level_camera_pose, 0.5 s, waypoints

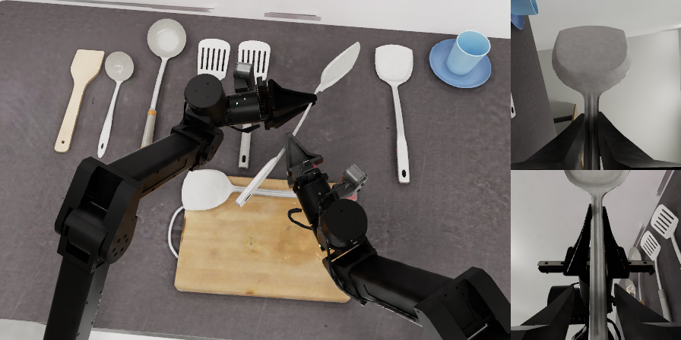R 70 662 367, -38 -10 92, 11 98 16, 38. L 105 650 444, 99 -12 8, -11 -98 -15, 14. Camera 854, 2 90 43, 100 -2 0
R518666342462490592511598516038 L526662361599488508489402485014

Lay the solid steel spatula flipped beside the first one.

R518666342461490592511598515000 L526662361599488508489402485000
